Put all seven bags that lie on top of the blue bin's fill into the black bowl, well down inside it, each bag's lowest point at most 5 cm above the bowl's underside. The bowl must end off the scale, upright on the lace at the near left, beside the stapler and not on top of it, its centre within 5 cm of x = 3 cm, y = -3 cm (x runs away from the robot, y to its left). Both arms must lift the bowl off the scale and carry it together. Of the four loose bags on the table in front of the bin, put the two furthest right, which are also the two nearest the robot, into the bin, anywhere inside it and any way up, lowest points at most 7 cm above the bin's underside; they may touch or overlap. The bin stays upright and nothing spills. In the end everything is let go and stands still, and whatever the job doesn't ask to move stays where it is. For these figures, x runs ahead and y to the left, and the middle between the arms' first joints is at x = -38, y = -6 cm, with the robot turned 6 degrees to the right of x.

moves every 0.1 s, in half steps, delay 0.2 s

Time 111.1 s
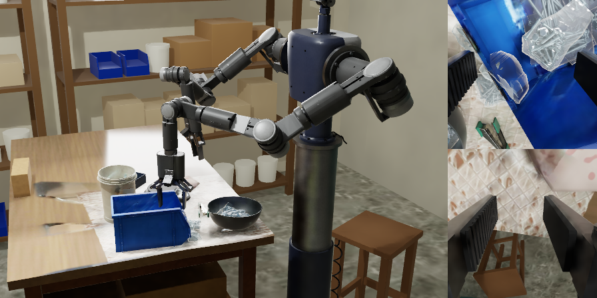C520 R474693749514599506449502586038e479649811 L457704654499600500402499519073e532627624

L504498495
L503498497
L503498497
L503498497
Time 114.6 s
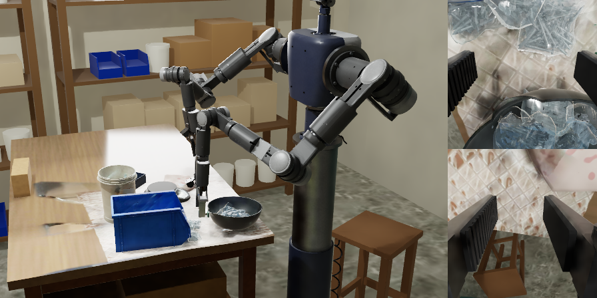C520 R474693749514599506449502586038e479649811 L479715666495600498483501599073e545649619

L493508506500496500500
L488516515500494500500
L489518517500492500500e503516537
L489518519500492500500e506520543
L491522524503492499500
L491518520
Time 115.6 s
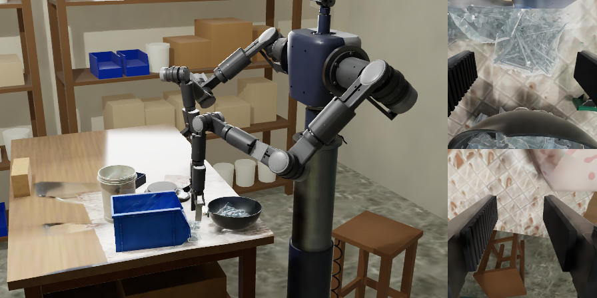C520 R474693749514599506449502586038e479649811 L475722671494600498476500597073e545652627

L505530504
L503520503
L502512501
L500508500
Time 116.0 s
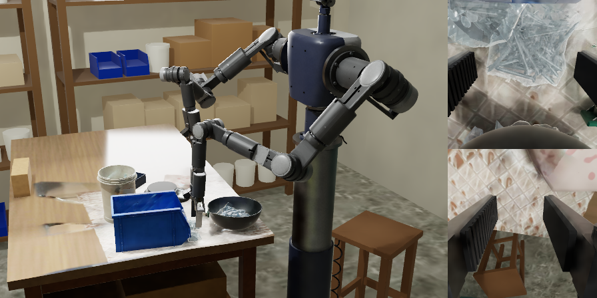C520 R474693749514599506449502586038e479649811 L475727671494600498476501597073e547654629

L500504500500498500495
L500502500500498500495
L500502500500500500495
L500500500500500500490
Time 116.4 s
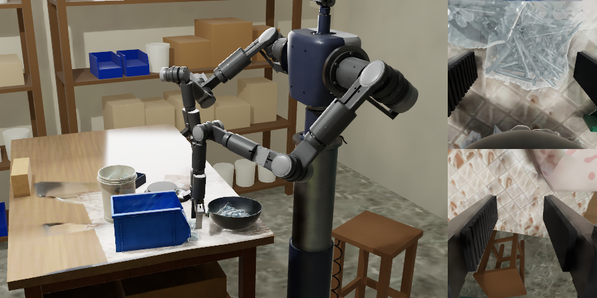C520 R474693749514599506449502586038e479649811 L475729671494600498475501597071e547655629

L500500500500500500490
L500500500500500500490
L500500500500500500490
L500500500500500500495
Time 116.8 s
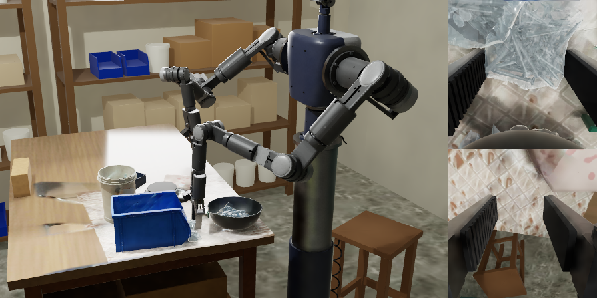C520 R474693749514599506449502586038e479649811 L475729671494600498475500597059e547655629

L500500500500500500490
L500500500500500500490
L500500500500500500495
L500502500500500500495
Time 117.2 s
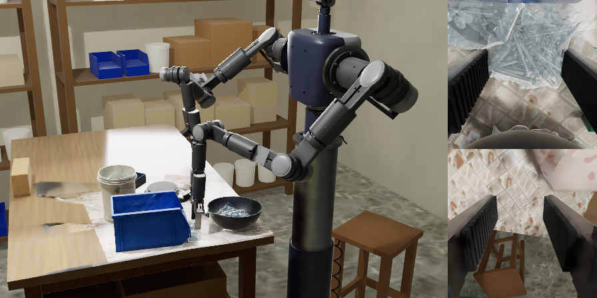C520 R474693749514599506449502586038e479649811 L475728671494600498476501597055e547655629

L500494500500500500495
L500484500500500500505
L500476500
L500472500
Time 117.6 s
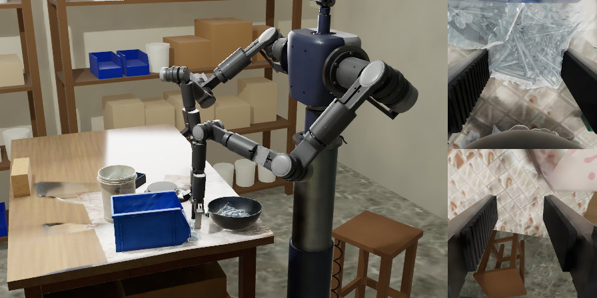C520 R474693749514599506449502586038e479649811 L475728671495600498475501597055e547655629

L497474501
L498474495
L501472492
L499472491e499498497
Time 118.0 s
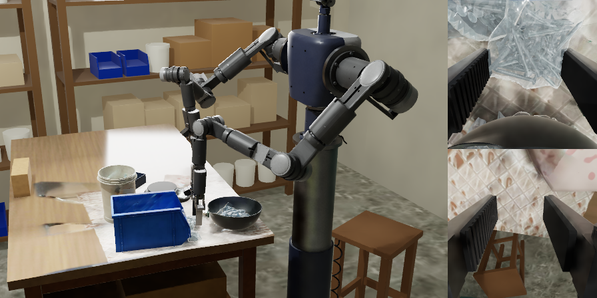C520 R474693749514599506449502586038e479649811 L476724671495600498476501597055e546654629

L499472491
L501472492
L501474492
L502474490
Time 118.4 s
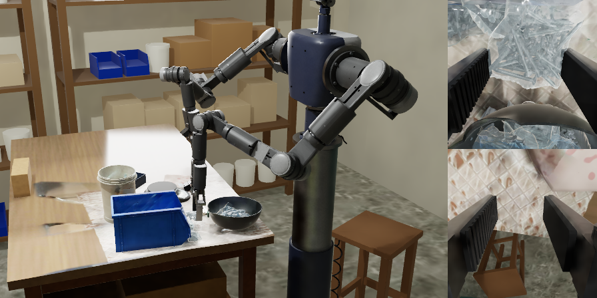C520 R474693749514599506449502586038e479649811 L476718669495600498475501597055e546653628

L500472489
L500470489
L499470491
L499472491
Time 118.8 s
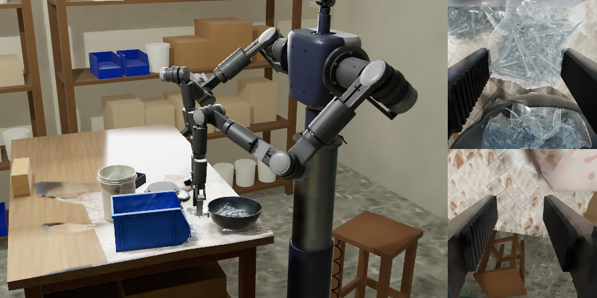C520 R474693749514599506449502586038e479649811 L477713667495600498476501597055e545652626

L501474492
L500484496
L499494497e495492490
Le497492490
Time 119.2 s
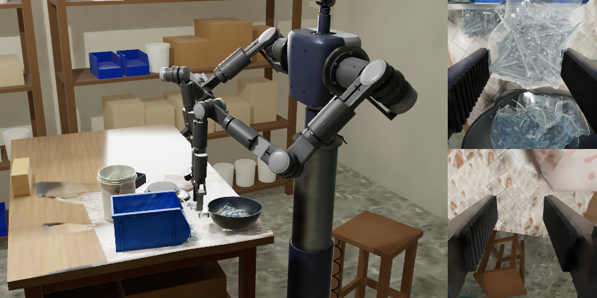C520 R474693749514599506449502586038e479649811 L477707666495600498476501597055e544650625

hold
hold
hold
hold
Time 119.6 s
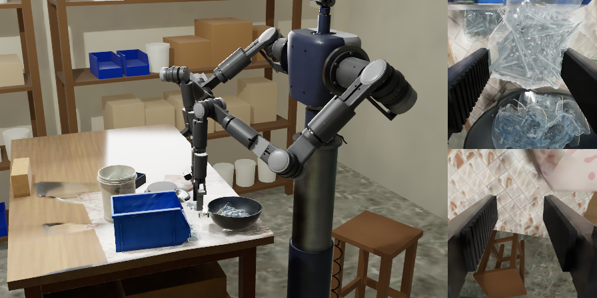C520 R474693749514599506449502586038e479649811 L477707665495600498475501597055e544649624

L494500498500494500500e496494500
L479500488500480500500e489484500
L460498475501462498500e478468501
L447494464501446498500e470454500
L439488456501436498500e468444501
L439484452503432497500e468440501
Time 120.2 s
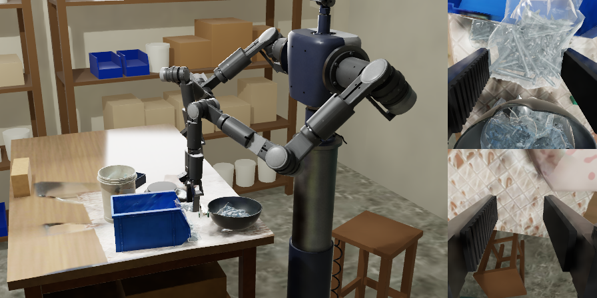C520 R474693749514599506449502586038e479649811 L471707661496600497455501589055e541645624

L443482453503434497500e470440502
L451482459503442499500e474446501
L464484470502454501500e483458500
L480490480502472501500e489474500
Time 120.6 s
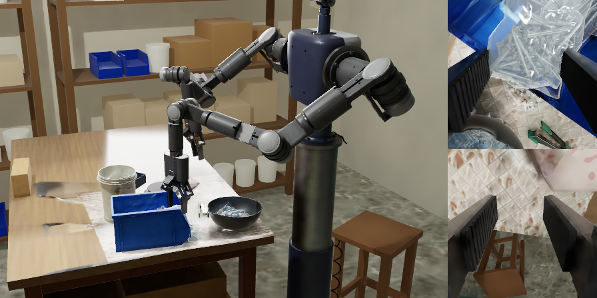C520 R474693749514599506449502586038e479649811 L460705652499600499418500557054e535634624

L493494491500490500500e495488502
hold
hold
hold
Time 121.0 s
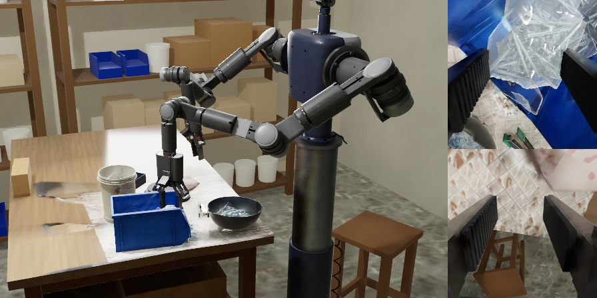C520 R474693749514599506449502586038e479649811 L456703649499600500409499542054e533629624

hold
L500512500
L500524500
L502524501
L502526501e498494493
L500528500e499494491
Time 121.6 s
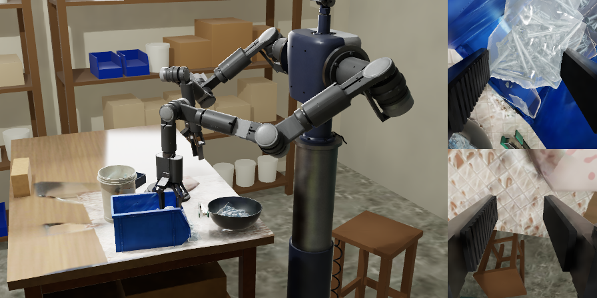C520 R474693749514599506449502586038e479649811 L456705649498600500409499542054e533630624

L501528492
L501522498
L500516500
L502512501
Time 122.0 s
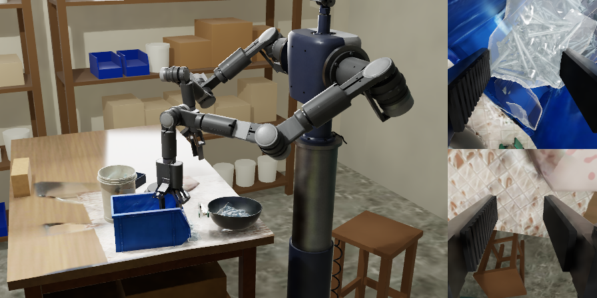C520 R474693749514599506449502586038e479649811 L455710649498600500409499542053e533630623

L502506501501502498515
L500502500500502500515
L500500500500500500512
hold
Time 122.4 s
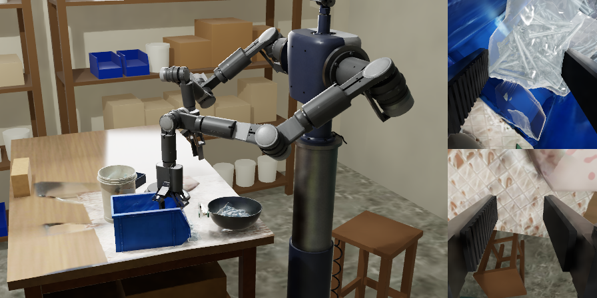C520 R474693749514599506449502586038e479649811 L456713649499600499409499542060e534630624

hold
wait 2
L500488500
L500476500
L498472499
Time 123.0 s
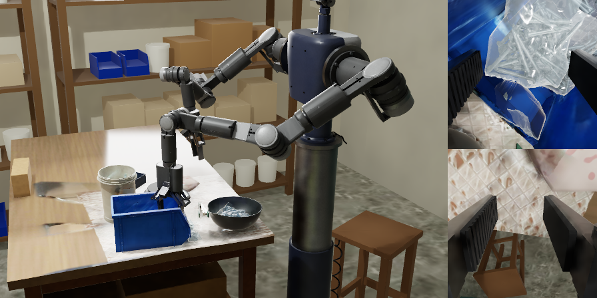C520 R474693749514599506449502586038e479649811 L456713649499600500410500543067e534630624

L498470499
L498474499
L498474499500500500508
L498472499500500500508
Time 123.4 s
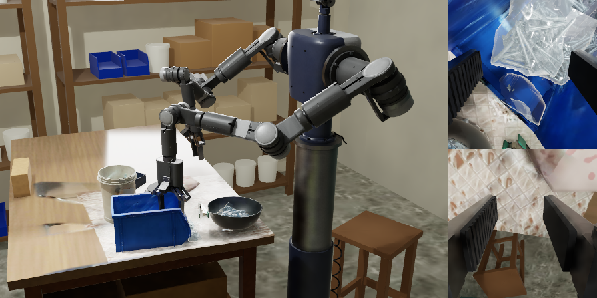C520 R474693749514599506449502586038e479649811 L456708649500600500410500543067e533628623

L498470499499500502506
L498470499
L498474499e495482490
L498486499e496484492
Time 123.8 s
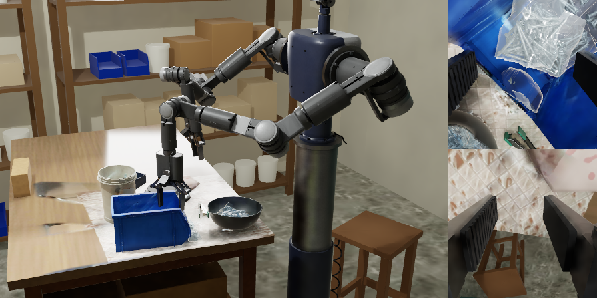C520 R474693749514599506449502586038e479649811 L456702649499600499410500543073e532627622

L498494495
hold
hold
hold
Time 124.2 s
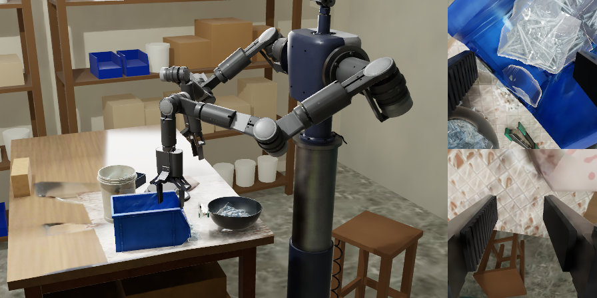C520 R474693749514599506449502586038e479649811 L456700649499600499410500543073e532625620

hold
L505496498e502502494
L516482487503498499500e506506477
L529466472e513510458
L542454460e522516440
L553448449e527518431
L560446441e531516428
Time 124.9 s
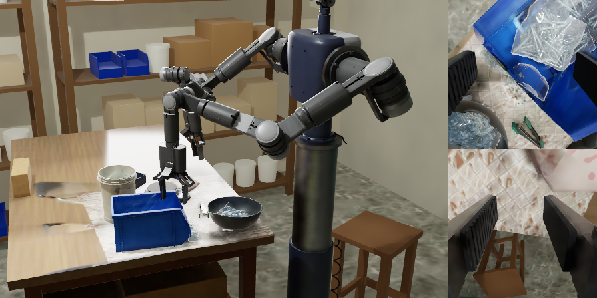C520 R474693749514599506449502586038e479649811 L460694645500600500409500542073e534626615

L558450440e531514433
L548462450e528510448
L531478467497500501500e518506468
L512492485e507502486
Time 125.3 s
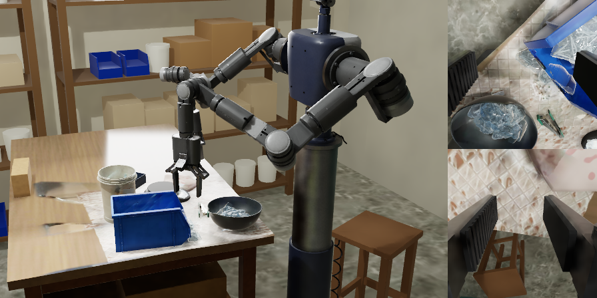C520 R474693749514599506449502586038e479649811 L472683635500600500409499542073e539628602

hold
hold
hold
hold
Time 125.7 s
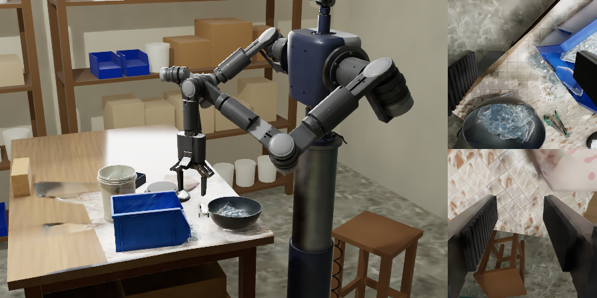C520 R474693749514599506449502586038e479649811 L475681632499600499409499542073e541629599

hold
hold
hold
hold
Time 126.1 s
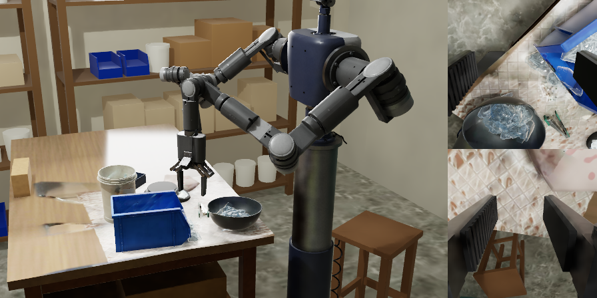C520 R474693749514599506449502586038e479649811 L475681632499600499409499542073e541629599

hold
hold
hold
hold
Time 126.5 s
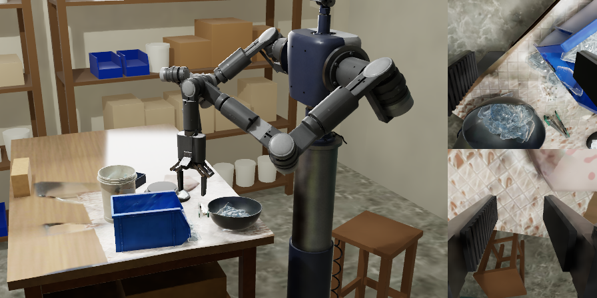C520 R474693749514599506449502586038e479649811 L475681632499600499409499542073e541629599

hold
hold
hold
hold
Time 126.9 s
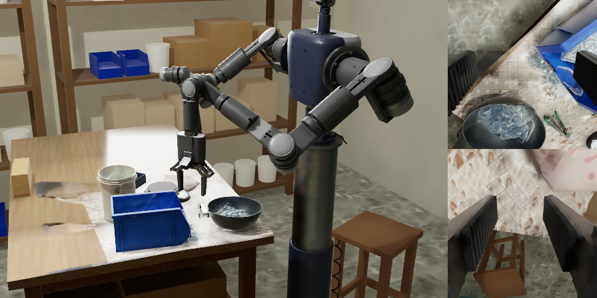C520 R474693749514599506449502586038e479649811 L475681632499600499409499542073e541629599

done
